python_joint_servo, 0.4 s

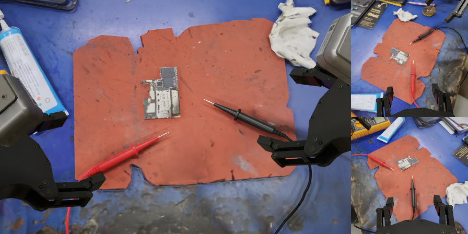R joints 47 81 -90 -96 52 -12 32, 363 -243 94, 36 73 -58, 90 -45 0, 72. L joints -69 44 112 -123 -78 15 32, 321 -31 97, 42 -61 -68, -83 -56 0, 72. Camera 151 -195 710, 32 10 -94, 2 -100 -10
right.servo_j([0.825, 1.405, -1.568, -1.679, 0.909, -0.202, 0.552])
right.gripper.move(0.072)
left.servo_j([-1.203, 0.766, 1.963, -2.142, -1.365, 0.267, 0.555])
left.gripper.move(0.072)

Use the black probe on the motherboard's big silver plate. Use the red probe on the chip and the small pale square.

finish()
